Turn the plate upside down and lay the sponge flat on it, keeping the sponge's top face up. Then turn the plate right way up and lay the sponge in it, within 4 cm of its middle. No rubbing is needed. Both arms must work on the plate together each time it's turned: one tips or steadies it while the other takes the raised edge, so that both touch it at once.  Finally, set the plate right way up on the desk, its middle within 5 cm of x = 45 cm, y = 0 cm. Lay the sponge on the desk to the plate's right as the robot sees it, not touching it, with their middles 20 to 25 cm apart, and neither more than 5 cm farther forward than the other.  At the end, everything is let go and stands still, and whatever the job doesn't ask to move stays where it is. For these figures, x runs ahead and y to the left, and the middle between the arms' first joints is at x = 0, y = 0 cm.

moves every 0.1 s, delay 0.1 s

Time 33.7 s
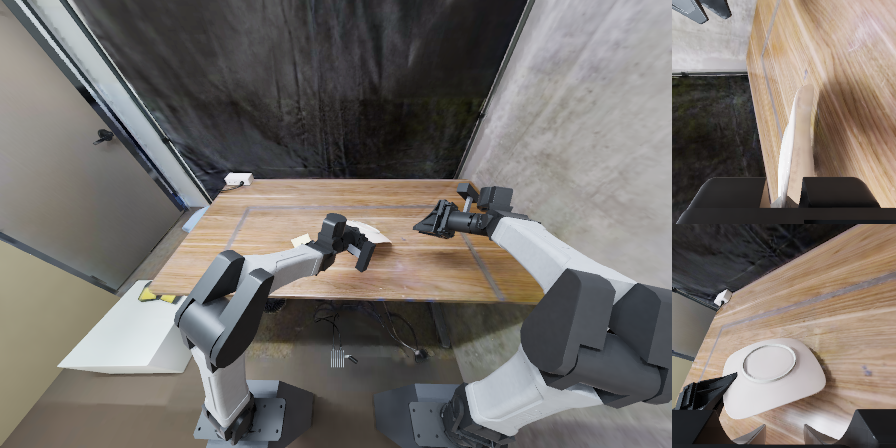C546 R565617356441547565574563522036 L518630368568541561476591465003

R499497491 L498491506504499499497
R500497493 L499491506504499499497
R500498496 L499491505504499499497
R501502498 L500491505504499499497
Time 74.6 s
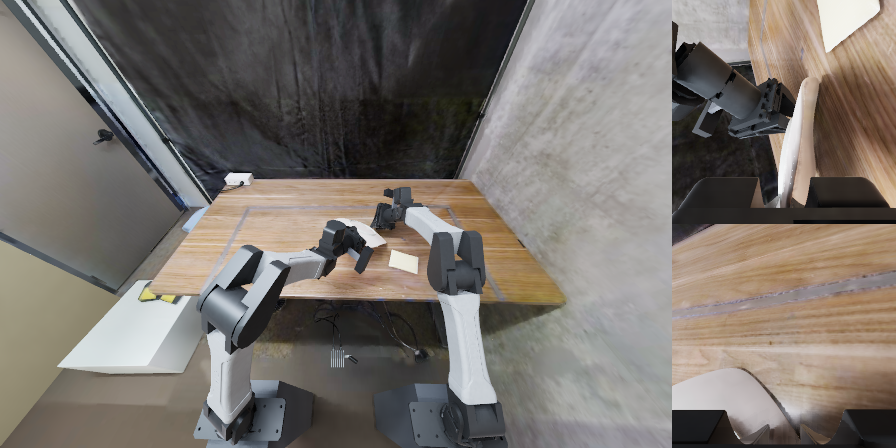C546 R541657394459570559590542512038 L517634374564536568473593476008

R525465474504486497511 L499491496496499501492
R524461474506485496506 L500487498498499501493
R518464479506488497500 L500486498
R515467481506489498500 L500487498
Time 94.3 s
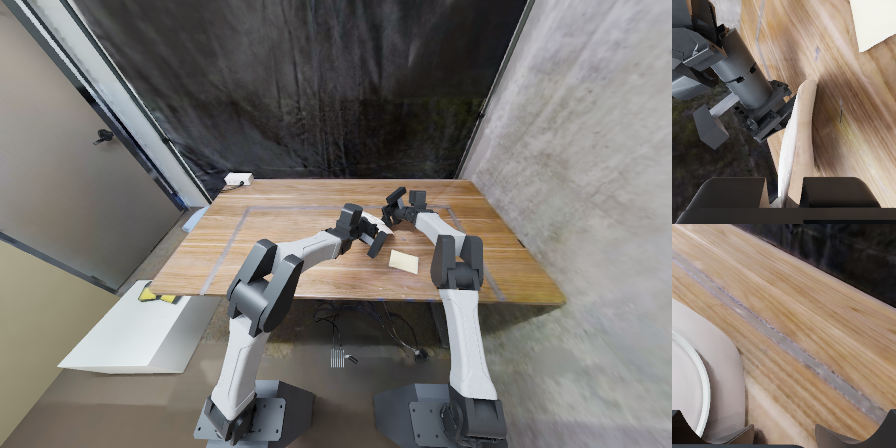C546 R556659413448549570574485565058 L527632383562543566467590472003

R500510494495500501500
R500510494495500501500
R499510494495500501500
R499511494495500501500
R506507498496500501500 L497503501499500501497
R513504501496499501500 L494507501497500501497
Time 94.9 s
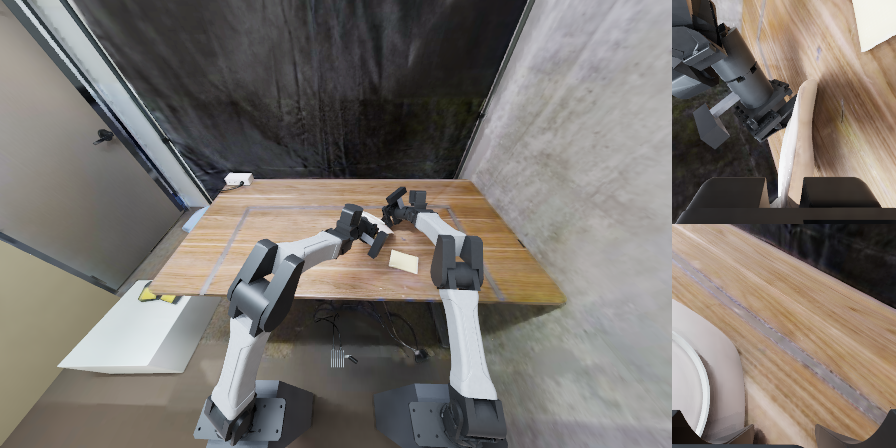C546 R556659413449549570574485565058 L527632384562543566468590472003

R516491499496497501500 L494482497497501499497
R516476495497495501500 L494458493497503497497
R515462487499494500500 L495455490495503496497
R512450482502493499500 L493453489494503496497
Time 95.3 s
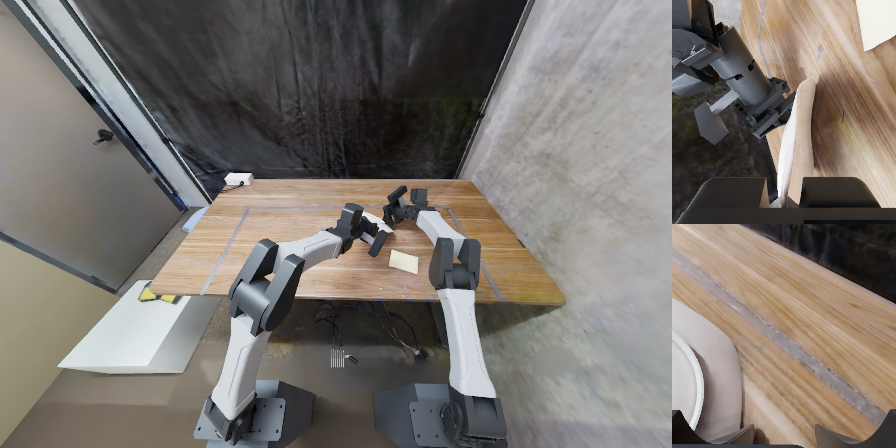C546 R559659414448552568573487567058 L527631384561544566468590470003

R507439479505493499500 L490451487494503494497
R502433482507493499500 L490453488496503494497
R500421481510493500500 L488454488495503494497
R500426490512494500500 L490457489497503495497
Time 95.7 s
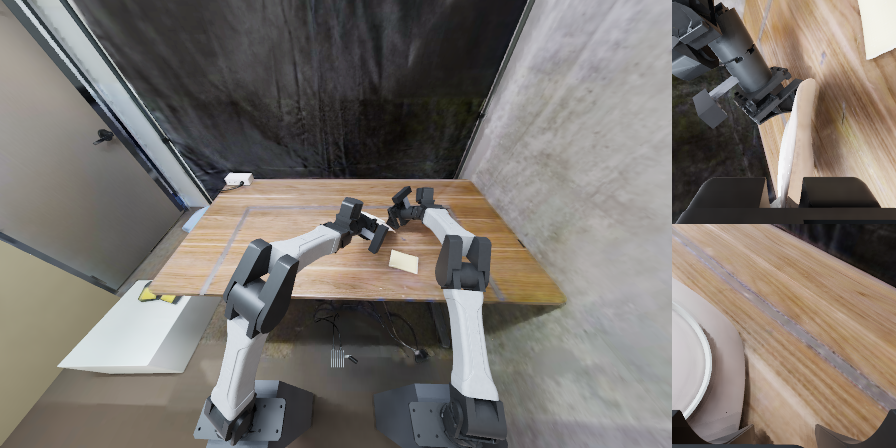C546 R561657407446556563570490570058 L526629383562547563471588463003

R501426484511494500500 L490458488496503494497
R502425481512494499500 L489457486494503493497
R502433480510494500500 L489456487495503493497
R500431475510494499500 L486456485493503492497
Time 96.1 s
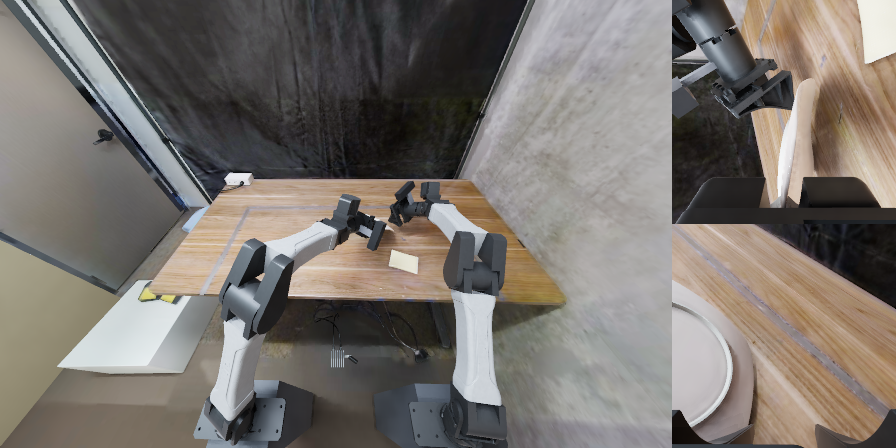C546 R560648402444555562567487573058 L525628382563549561474587457003

R499430471511493499500 L483456483492503492497
R497431462510493499500 L482455481491503491497
R498438473510494500500 L485458482494503493497
R497439473511493500500 L485457481493503493497
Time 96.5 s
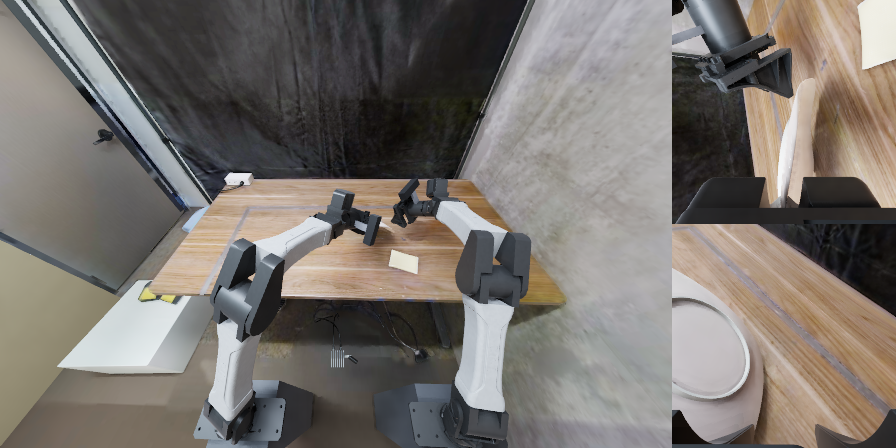C546 R560639393442555560564485576058 L521625381565551557479584449003

R496443470511493499500 L485457479491503492497
R495448464509493499500 L484457478490503492497
R493443462510492499500 L481457477489502492497
R491439462511492500500 L479457476489502492497
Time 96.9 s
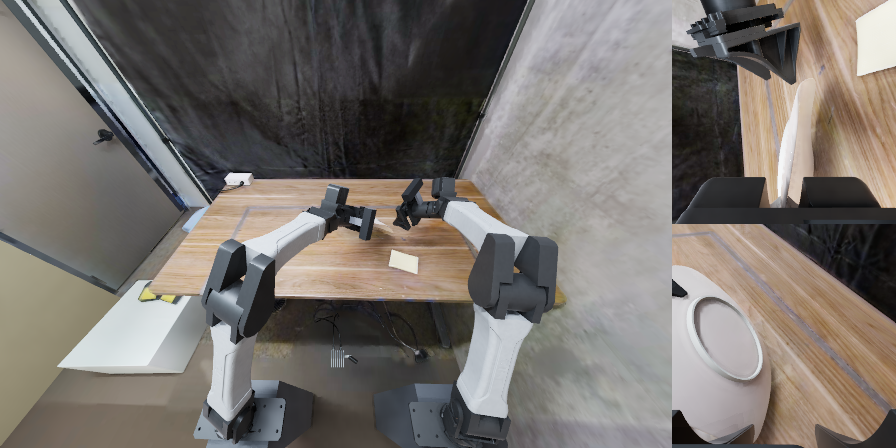C546 R558633384440555558560483578058 L517623379566553553483579441003

R490441460511492500500 L480458474489503492497
R487443458510491500500 L480459472489503492497
R485446457510491500500 L480460471488503492497
R483450456509491500500 L481460471488503492497
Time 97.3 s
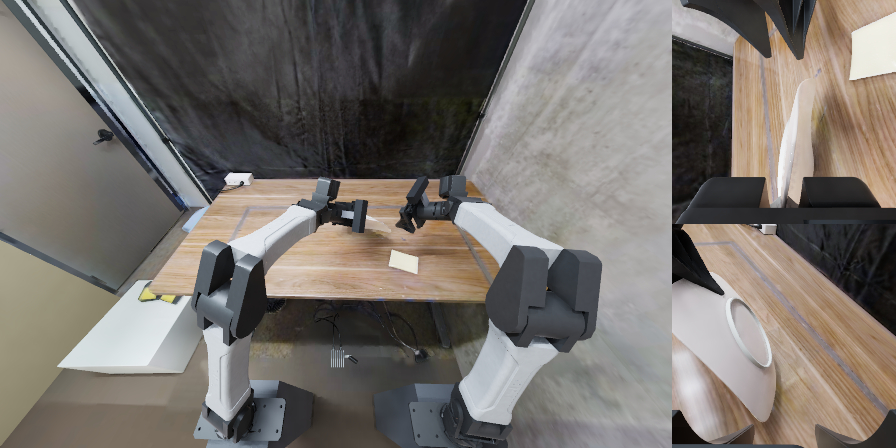C546 R556624373437553557555479581058 L512620377568556548488573432003

R479453455508491500500 L481460471488502492497
R475454455508491500500 L481460469487502492497
R471456455508490500500 L481461468487502493497
R464459458508490501500 L480467467486502493497
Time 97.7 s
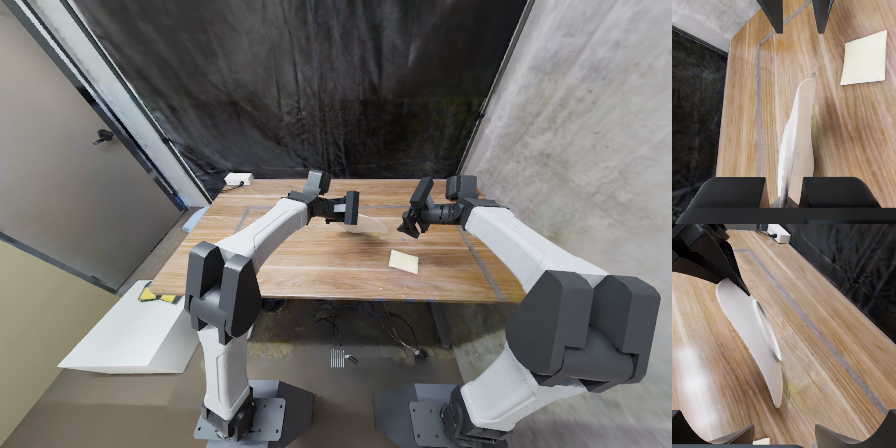C546 R553616362435553555550476583058 L507618374569559543493564424003

R463463463508490501500 L480474467486502493497
R466467469507491501500 L482480467486502493497
R470477478507492501500 L485484468486502494497
R476483486507494501500 L489485470487502494497
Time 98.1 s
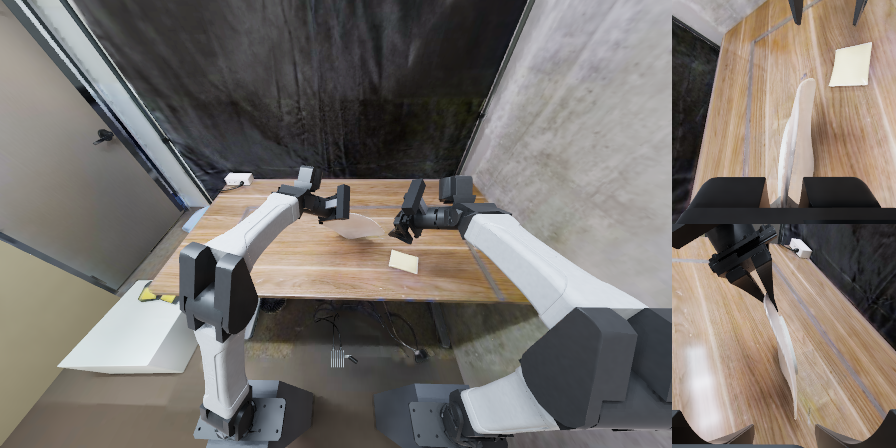C546 R542611353430552550542473587058 L501618372570561537497555416003

R481487491507495501500 L491487471488502494497
R484484497509496501500 L492490472488502495497
R488478500510497501500 L492491473489502495497
R490478502510498501500 L493494473488502496497
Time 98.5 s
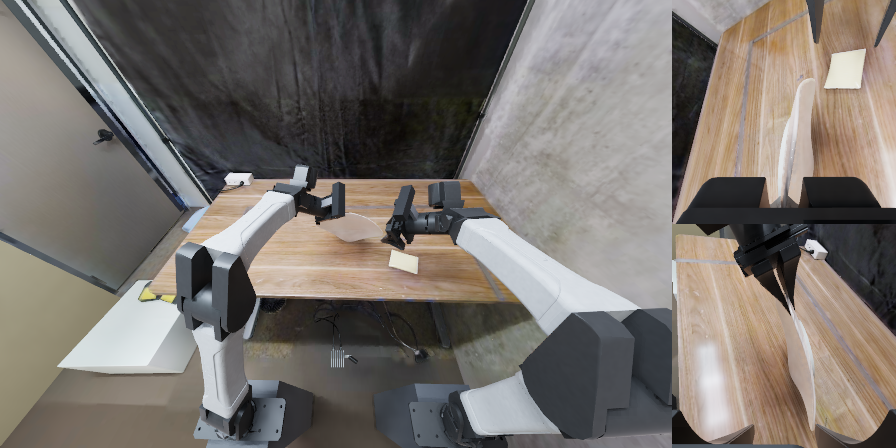C546 R536615349428553545538475589058 L500618370571561535499550413003

R491480503510498500500 L493496473488502496497
R491482504509498500500 L493498473487501497497
R491484505509498500500 L493501473486501497497
R492486505509498500500 L493503473486501497497
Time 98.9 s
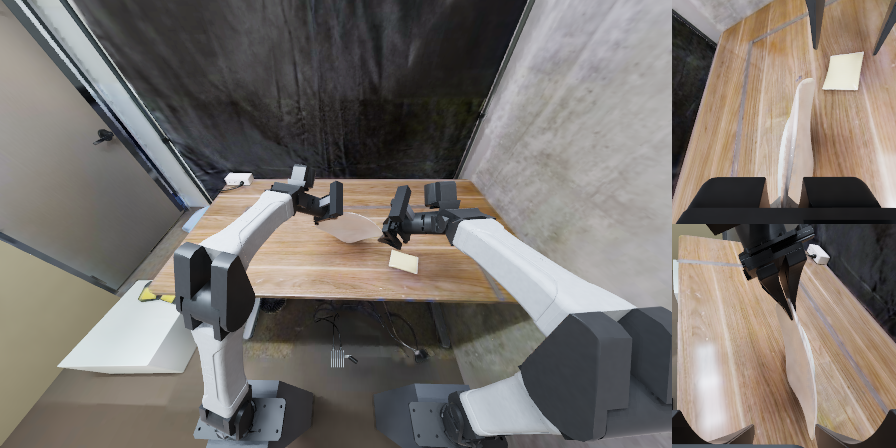C546 R534614350427552545536473589058 L499618370572561533500548412003

R494486505508498501500 L494502474487502497497
R496487504507499501500 L495502475488502497497
R497488503506499501500 L495502475488502498497
R497487503506499501500 L496502475489502498497
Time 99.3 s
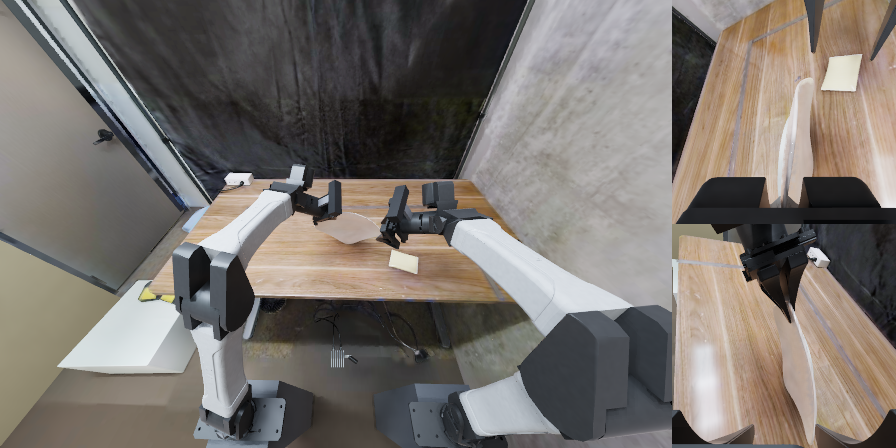C546 R533614351427551545535471589058 L498618369572561533501546411003

R497488502506499501500 L496502475489502498497
R497487502506499501500 L496502476489502498497
R497487502506499501500 L496502476489502498497
R498487502506499500500 L496502476489502498497
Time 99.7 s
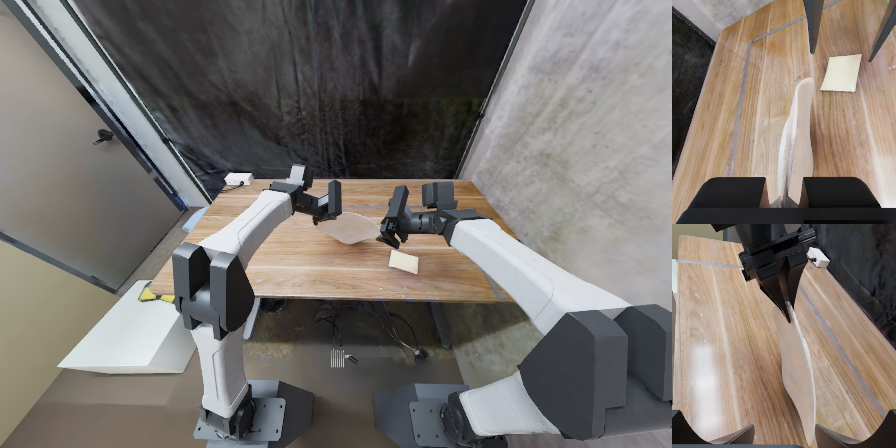C546 R533614351427551545535471589058 L498618369572561533501546411003

R497486502506499501500 L496502476489502498497
R497487502506499501500 L496502476489502498497
R497487502506499501500 L496502477490502499497
R498487502506499501500 L497502479491502499497
R498487501506499500500 L498502480492501500497
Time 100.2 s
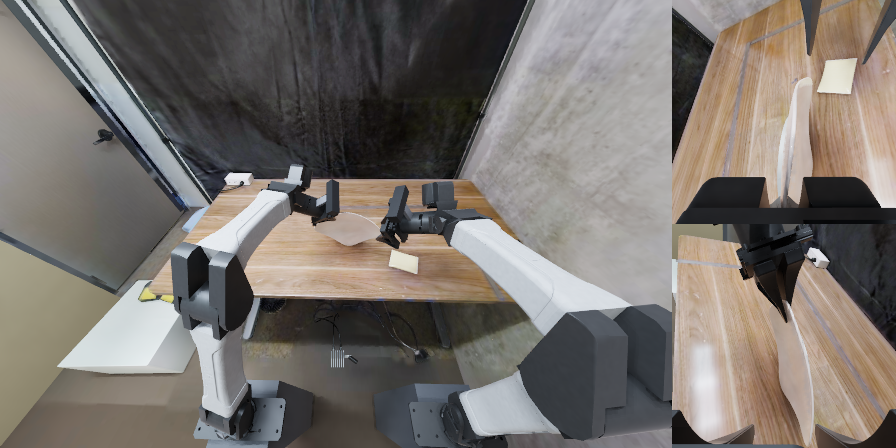C546 R533614351427551545535471589058 L497618368574561530502543410003

R497487501506499500500 L499502482493501501497
R498487501505499501500 L498501483494501501497
R497487501505499501500 L498501483494501501497
R498487501506499501500 L498501483494501501497
R498487501505499501500 L498502483494501501497
R498487501506499501500 L498501484494501501497
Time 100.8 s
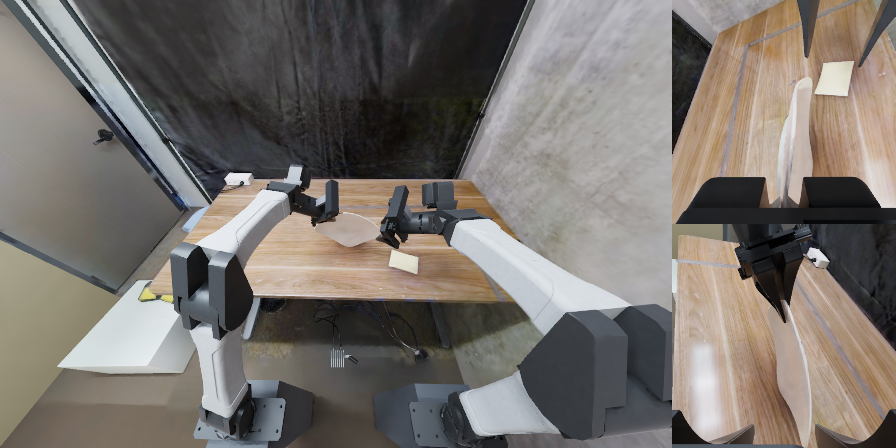C546 R533614351427551545535471589058 L497618367574560529502541409003

R497487501506499501500 L498501485495500502497
R498487501506499501500 L498501486495500502497
R498486501506499501500 L497501487495500502497
R497485501506499501500 L496501487495500502497
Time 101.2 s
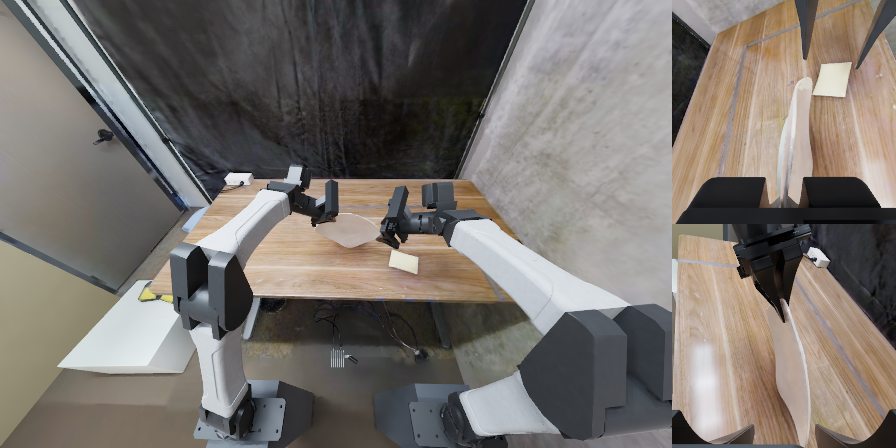C546 R533614351427551545535471589058 L498618366575560528501541409003

R497485502506499501500 L496501487495500502497
R498486502506499501500 L497501488496500502497
R497485502506499501500 L497501488496500502497
R498485502506499501500 L497501488496500502497
R495480508507498498500 L498500493498500501497
R492474514508497495500 L500498498501500500497
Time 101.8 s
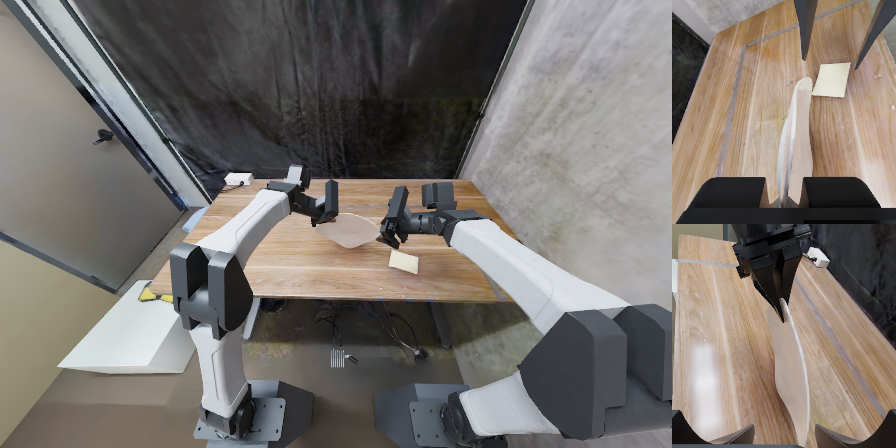C546 R533614351427551545535471589058 L498618366575561528501540408003

R489471519508496493500 L501498499
R488469519508496492500 L502498499
R485475518508498495500 L501498500
R481483519507500498500
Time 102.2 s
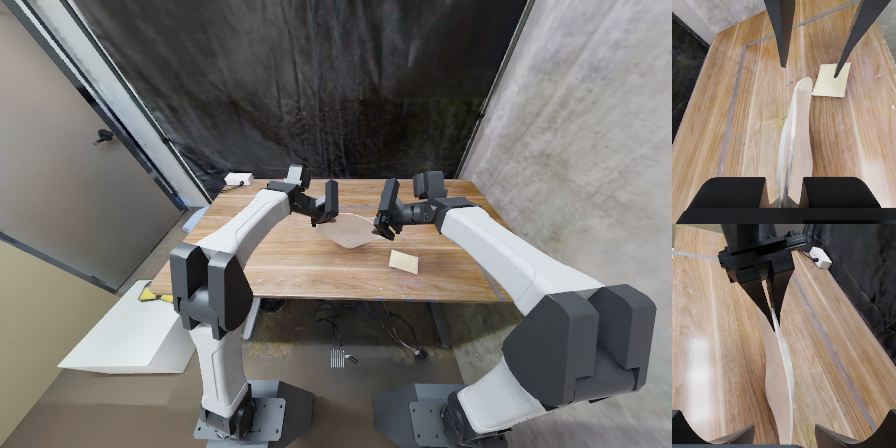C546 R529611357428553545530465589058 L498618366575561528501540408003

R479493517505501500482
R478494518506501501482 L501498500
R485485516507502503492 L501498500
R487479517509502503494
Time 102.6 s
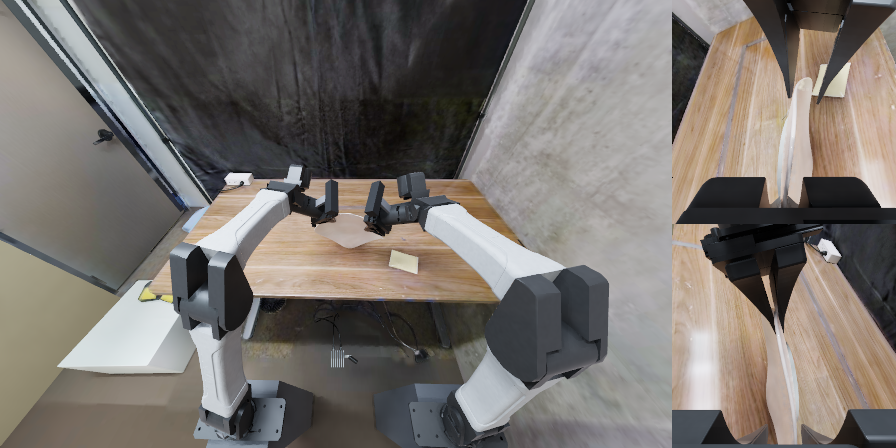C546 R523617360429557542527467590037 L498618366575561528501540408003

R488476517509502504484
R488476515509502504500
R489477513508502504491
R490475512508502503485
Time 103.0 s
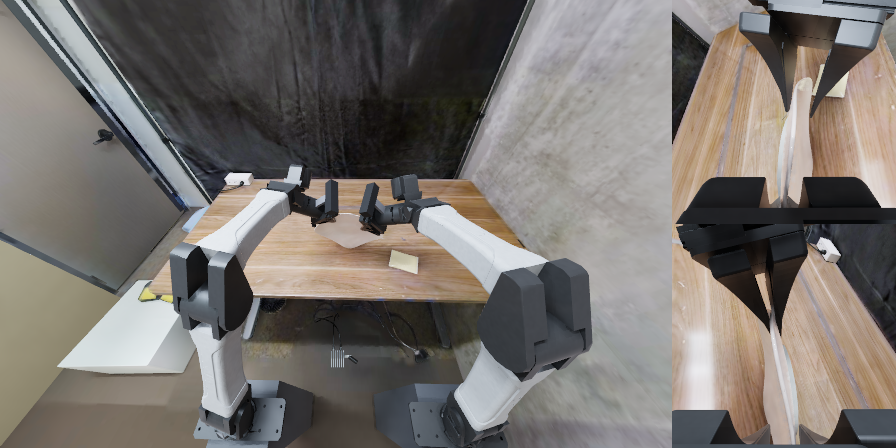C546 R520619362430557543527466590022 L498618366575561528501540408003

R493477509507501503484
R493482504504500503492
R495482503504500503500
R495485500502500503500
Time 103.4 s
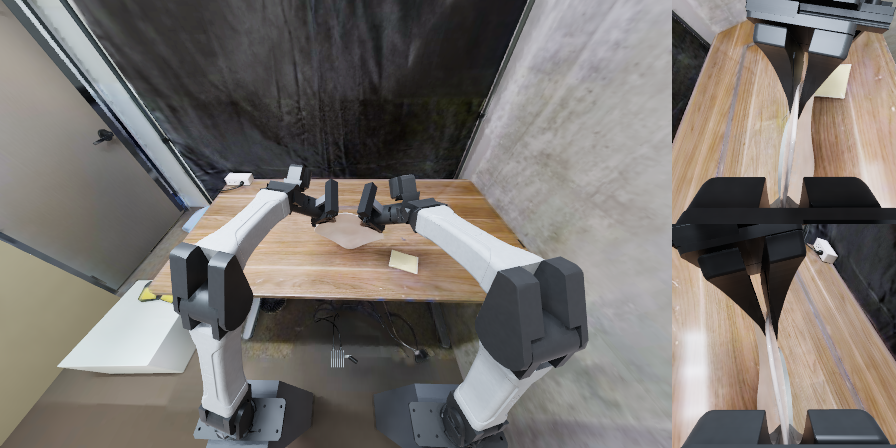C546 R520619364430556545528464589004 L498618366575560528502540408003

R495487499501500503500
R495489498501500503496
R495489498501500503496
R495489498501500503496
R495489498501500503497
R495489498501500503496
R495489498501500503496
R496489498501500503496
R496490498501500503496
R496490498
R496490499
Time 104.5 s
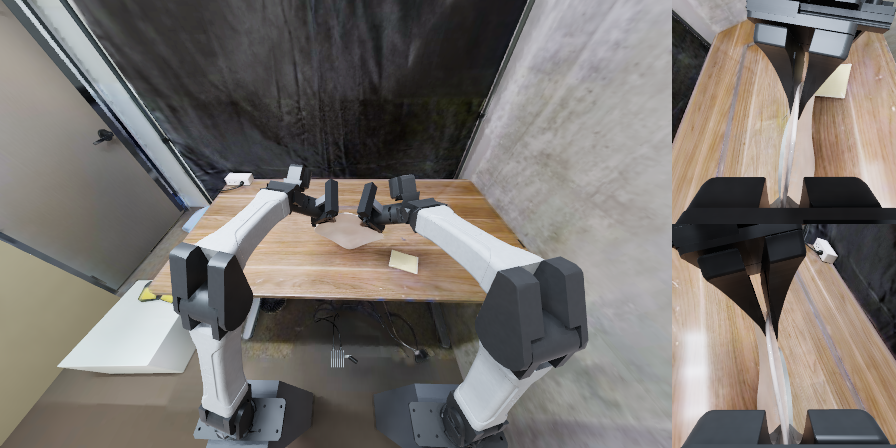C546 R520619364430556544528464589004 L497618366575560528502540408003

R496490499
R496490499
R496490499
R497490499
R497490499
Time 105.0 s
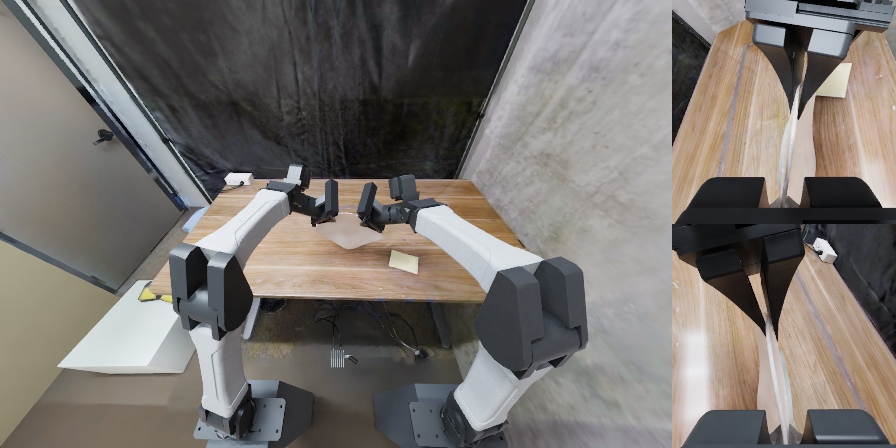C546 R520619363430556545529465589004 L497618366574561528502540409003

R497490499
R497490499
R497490499
R497490499
R497490499
R498491499
R498491499
R498491499
R498491499
R498491499
R498491499
R498492499
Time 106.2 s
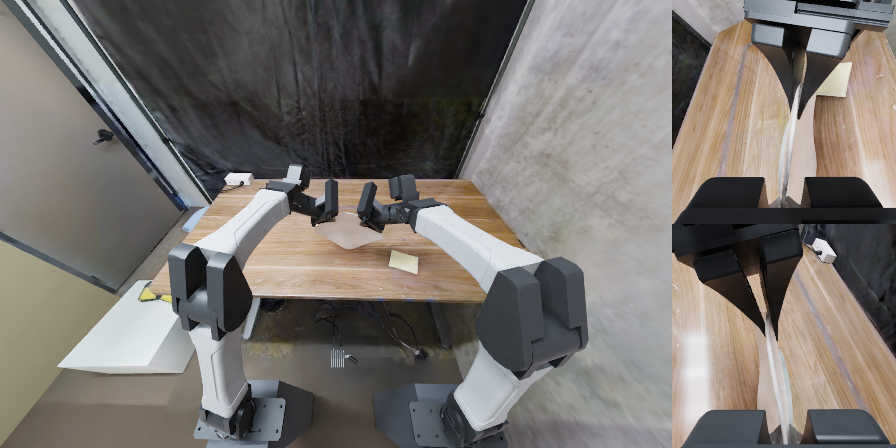C546 R519619363430556545529465589004 L497618366574561529502541409004

R498493499 L501502500
R498495500 L501503500
R498495500 L501504500
R498495500 L501504500
R496488499503498502496 L500509498497501499516
R495481498505496503496 L500515496495502499516
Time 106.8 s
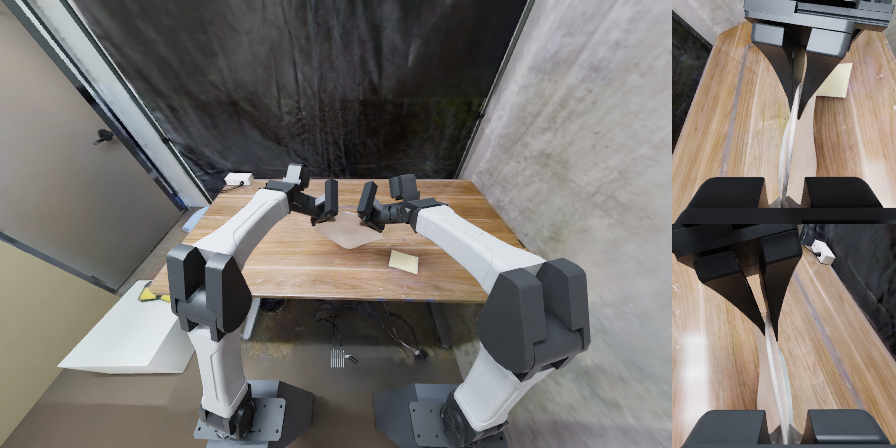C546 R519618363430555545529465589004 L497617366574560529502541409004

R496485498504497503497 L496504492496503498531
R501493502504499500497 L491490490498502498514
R509494504504500498497 L481483487497501498515
R515492503504500497497 L473477483496500498500
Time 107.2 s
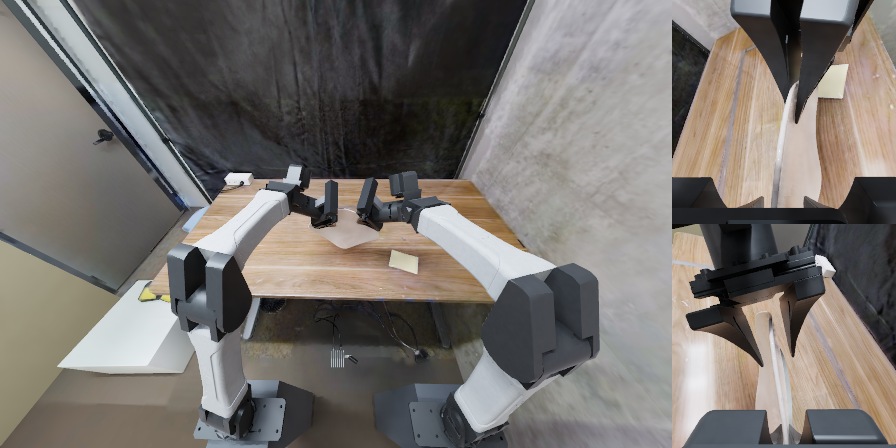C546 R516614361426551543529466589003 L498617365576559527499543410038

R514498503503501497497 L463472481496499498500
R513504505502501496497 L458469481496498499500
R512493504501502497497 L468477484493496499460
R513481504500504498497 L480485488491494499460
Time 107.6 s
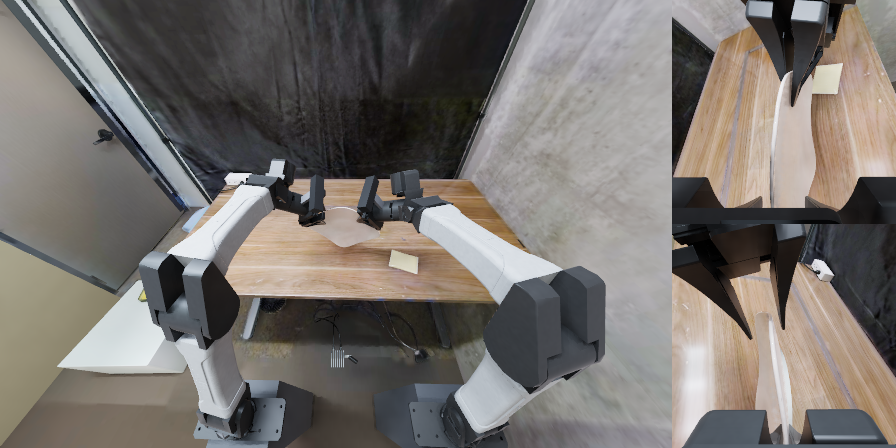C546 R516612361425550544529465589003 L488610363576559528500543410034

R514476504496508499497 L490493491489492499472
R513471506494511501497 L491497493487490499494
R512479507491516504497 L490499494487488500500
R512488509489519506497 L488503494485486500495
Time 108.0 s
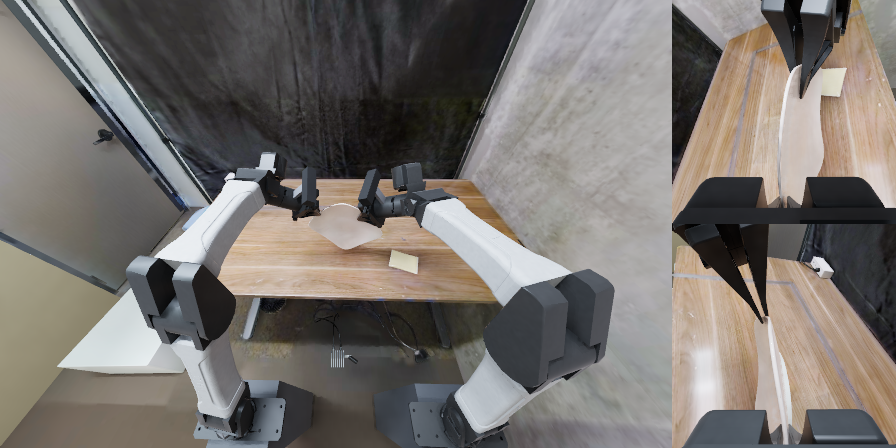C546 R516607359426552543533472590004 L486606362576557530505541409005

R513496508486521508497 L487506494484485500495
R513496507485523508496 L487504494484485500495
R514498507485524509496 L487502495485485500495
R515499508486526510496 L488500495485485499494
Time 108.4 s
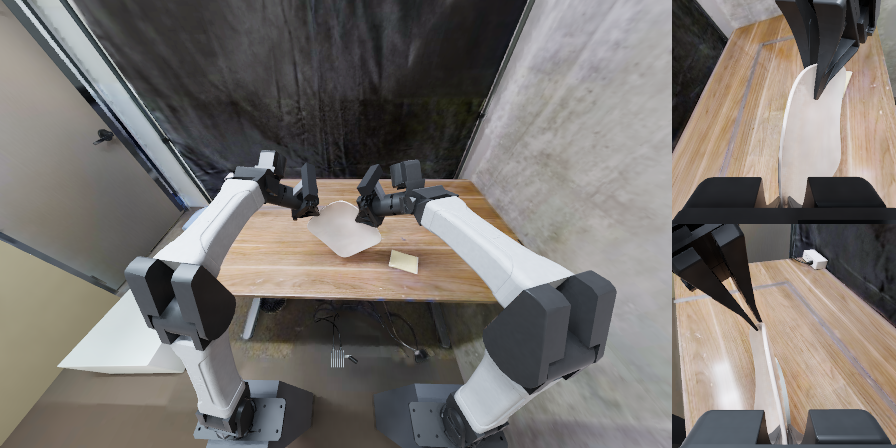C546 R514607356427552543546492588005 L484606362574559533514534407005

R517501509487527510496 L489501493484486498494
R519504510488528510496 L489502493483485497494
R520507514489528510496 L489503493482485498494
R521510516490529509496 L489504493482485498495
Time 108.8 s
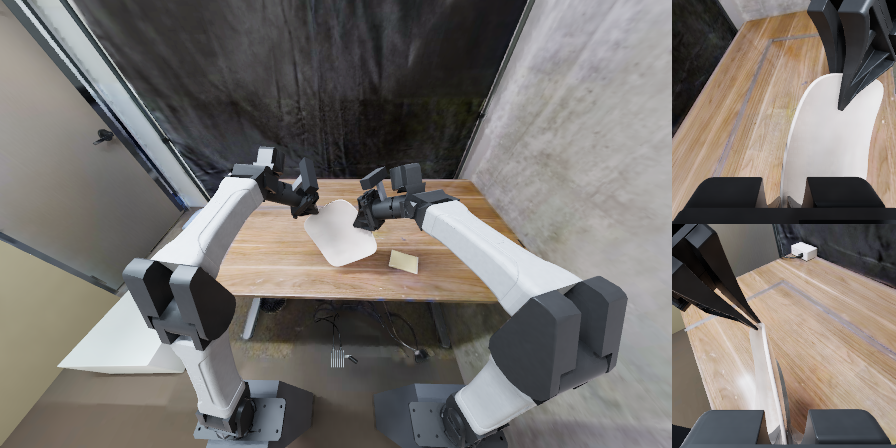C546 R512608351426552544558516580005 L484604362572559536524528407005

R522514518490530509496 L489506492481484498495
R524520519488531508496 L489511491479484497495
R526529521488531507495 L488513491479484497496
R528533524490531505495 L488512492480485497496
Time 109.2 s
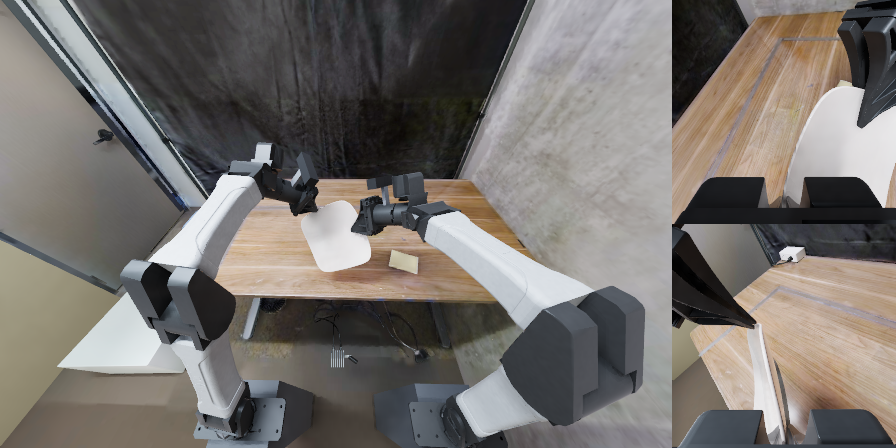C546 R511609347426548547565536566005 L483602362570560539533521408002

R529534525492529502495 L489511492481486497500
R524527520495522502500 L489509496484488498500
R500500500500500500500 L500500500500500500500
R500500500500500500500 L500500500500500500500
